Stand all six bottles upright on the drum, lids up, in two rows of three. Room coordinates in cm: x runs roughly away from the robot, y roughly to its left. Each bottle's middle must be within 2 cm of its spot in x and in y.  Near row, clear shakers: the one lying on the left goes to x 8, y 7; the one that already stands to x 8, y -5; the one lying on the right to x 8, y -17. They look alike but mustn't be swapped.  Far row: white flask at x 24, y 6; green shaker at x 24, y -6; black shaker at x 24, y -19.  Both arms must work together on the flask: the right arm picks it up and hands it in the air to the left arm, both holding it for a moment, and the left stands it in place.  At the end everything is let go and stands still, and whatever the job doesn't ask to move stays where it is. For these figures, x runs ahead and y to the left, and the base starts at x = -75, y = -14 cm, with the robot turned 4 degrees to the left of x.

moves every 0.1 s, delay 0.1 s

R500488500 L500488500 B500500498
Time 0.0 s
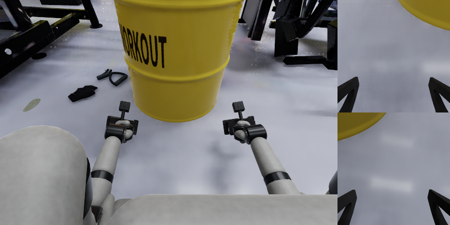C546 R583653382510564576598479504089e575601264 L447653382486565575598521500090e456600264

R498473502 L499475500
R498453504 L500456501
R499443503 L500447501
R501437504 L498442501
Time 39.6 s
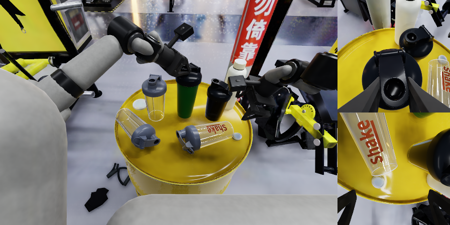C545 R559598353473594519497479598089e619542268 L516577380567562540551500414033e432556295

R479516492502490488500 L500515497
R485508498503493491500e492499513 L499510499
R486505499503495494500e493494512 L499505501
R492503505504496494500 L499505500
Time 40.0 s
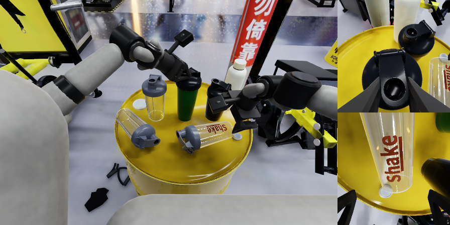C545 R551606347484597516480481596089e616547272 L516581379567562540551500414033e432558294

R493503505504497495500 L500504499
R492506500501497496500 L500503499
R495504501501498497500e495493508 L500503499
R497502503501499498500e496490508 L499502499
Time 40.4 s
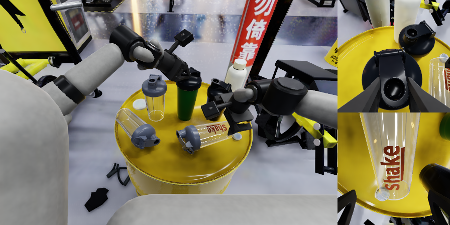C545 R547609346490598518473480594089e614547275 L516580379567562540551500414033e432558294

R497500505502499498500 L499502500
R495501504502499497500
R495505501501499497500
R497502502
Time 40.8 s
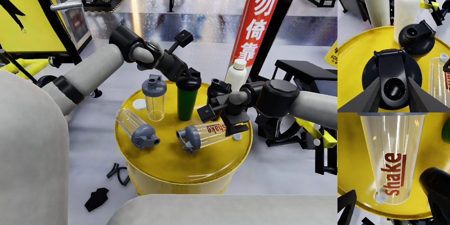C545 R545610346492598518470480593089e613546277 L516581379568562540551500414033e431558294

R500500503e498491504
R501499503e499490503
R502497504
R501497504
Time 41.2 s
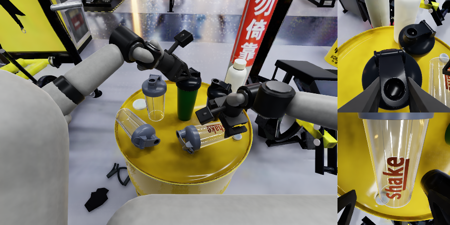C545 R545611346493598518469481593089e612544278 L516581379568562540551500414033e431558294

R501499503
R500499503
R500499502
hold
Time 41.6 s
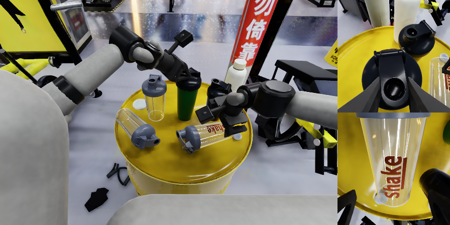C545 R545611347493598519470480593089e612544278 L516581379568562540551500414033e431558294

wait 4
R500507502501499500500 L500500500500500500532
R499514503 L500500500500500500532
R498524503 L495495497500500500528
R496531501 L491487494501501500508
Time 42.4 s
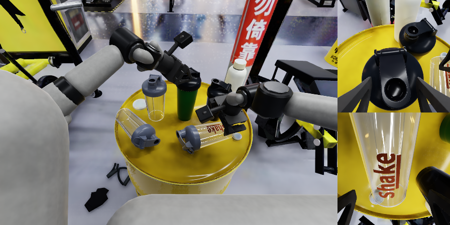C545 R546613349494598521470478593089e611546279 L515582379567563540551500414060e431557294

R496531502 L484480490
R496529502e493512506 L480475487
R496523501e494508505 L478476486
R496517500 L478480486
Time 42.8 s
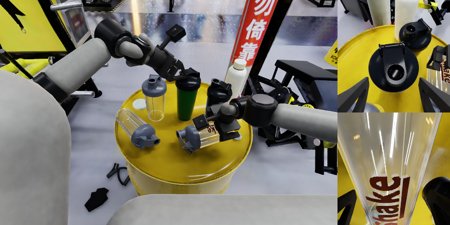C545 R545625351494598520470479593089e609552281 L509575376568562540551501414064e426554290

R496507500 L487488490
R497504499 L492490493
R499505499 L493490492
R499504499500499500460 L495491494
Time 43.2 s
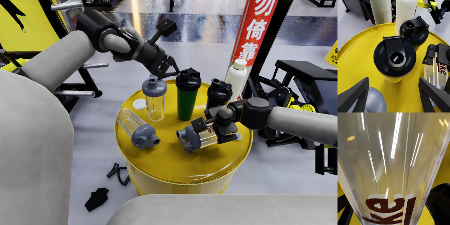C545 R544628351494598520470479593089e607553281 L503571373567562540551500414064e421551287

R499503499500499500460 L498495497
R499501499500499500460 L502497496
R499501499500499500460 L503496496
R499501498500499500460 L502496497
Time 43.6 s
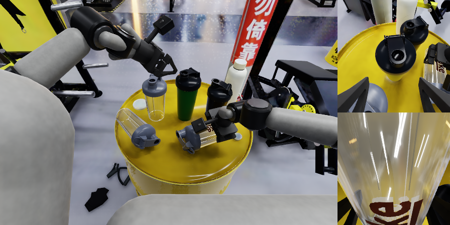C545 R544629352494598520470479593075e607554281 L502569372567562540551501414064e420550286

R499501498 L502497498
R499496498 L502497498
R499490498 L501497498
R500486499 L501498499
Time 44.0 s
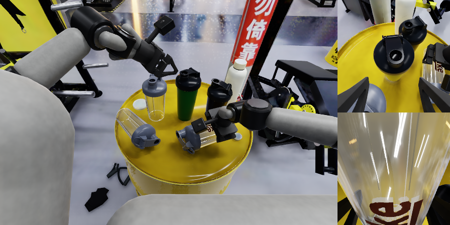C545 R544628351493598521469478593075e607553281 L502569372567562540551500414064e420550286

R501486499
R502487500
R502487500
R502487501
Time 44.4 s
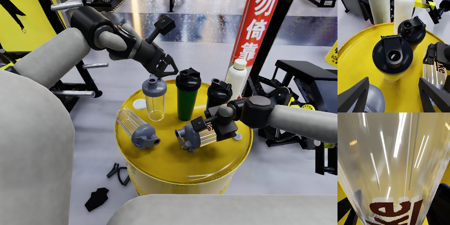C545 R543625351493598520468479592075e608552281 L503569371568562540550500414064e420550286

R502487502
R503487502
R502489502
R502493501
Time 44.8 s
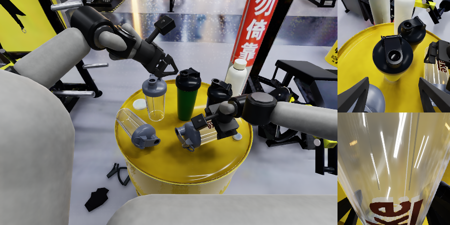C545 R543622351493598520468479592075e608550281 L502569371568562540550500414064e420550286

R502495501
R502495501
R502495501
R502495501
R501496501
R501497501
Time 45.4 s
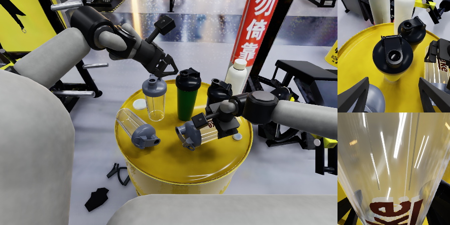C545 R544621351493598520469479593075e609550281 L502569371568562540550500414064e420550286

hold
hold
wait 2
R499499499499501503490 L498500501500503500527
R499498499499502506490 L497501503500505500527
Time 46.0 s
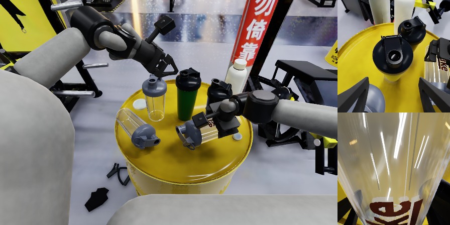C545 R544621351493598520469479593075e609550281 L503569371568562538549500413070e420550286

R500499498498502510490 L491502507501509500515
R499503495496502512490 L488504507501512500500
R500503494496503514490 L475506510501514501500
R499502494496504516490 L468507511500516500500
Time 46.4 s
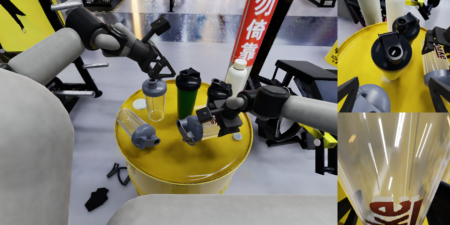C545 R543619351479596517476478594075e611550278 L499571373574562528536500407089e419547285

R500502496497503511490 L475505509500509501500
R501503496498502509490 L477505507500508501500
R499501496498502511490e505494493 L475503506500512500500
R502502497497503511490e505493493 L466507510499510500500
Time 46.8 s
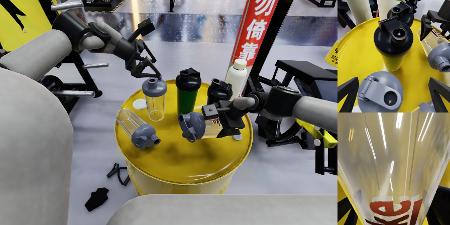C545 R542618349463592514482478596075e614550274 L489573376577562514519499402089e419545285

R503502497496504514490 L468506510500511500500
R502499497497504517490 L473503509501513499500
R503501496497505517490 L479501508502510499500
R503503493495505517490 L487501506502507500500
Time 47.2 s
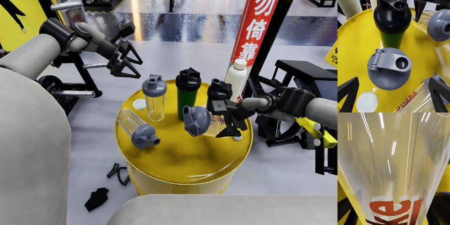C545 R541617348444582513491479597075e616548271 L475576379579562501504497400089e421546288

R503501494496504518490 L496500503501504500500
R503499496497504518490 L501497502
R503500495497505518490 L501497501e500489501
R503499495496505518490 L500498501e500487501
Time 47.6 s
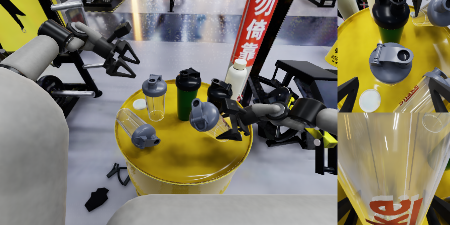C545 R541615346425565512500482598075e618549267 L473577380579562498499498400089e423547290

R504498495496505518490 L499498502
R504497495497504518490 L498497502
R503496494497504518490
R503497493496503518490
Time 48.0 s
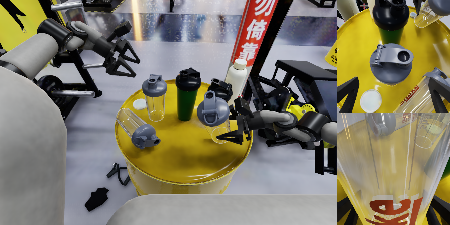C545 R541612344411544514509487599075e618552264 L473576380579562498499499400089e423544290

R503498493496503518490
R504499494496503518490 Le501489501
R502507494496503518490 Le501488501
R501514495497503516490 L498497501
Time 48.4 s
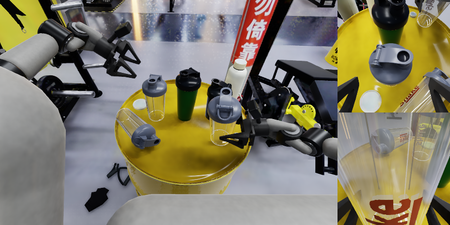C545 R543611342404521516515495599075e618557262 L473577380579562498498499400089e423543290

R499519496498502510490 L499497501
R498516498499501505490
R498511500
R499508501
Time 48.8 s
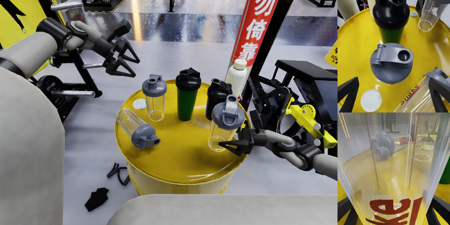C545 R543617341402510518518500598075e615566261 L473576380578562498499499400089e423542290

R499509499 Le501491501
R499509498 Le501491501
R499509498 L499498501
R499509498 L500497501
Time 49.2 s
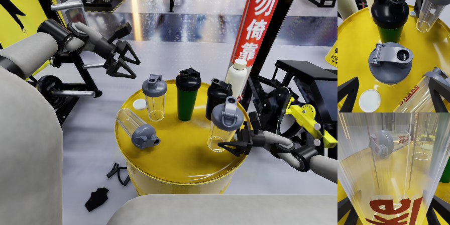C545 R543619341402510518518499598075e614568261 L473577380578562498499499400089e423540290

R499507499
R498504499
R498503499
R499502499
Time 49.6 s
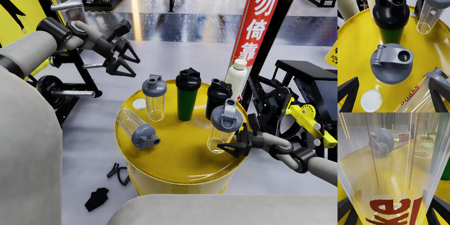C545 R543621341402510518518499598075e613569261 L473576380579562498499499400089e423540290

R499502499
R500502498
R500502498
R500502499
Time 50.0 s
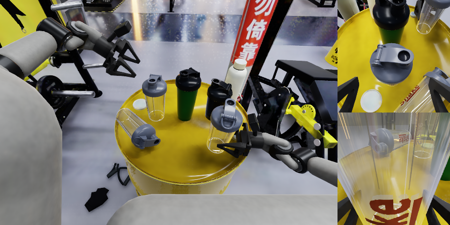C545 R543621341402510518518499598075e613570261 L473576380579562498499499400089e423539290

hold
hold
hold
hold
R500500500500500500516 L506504500
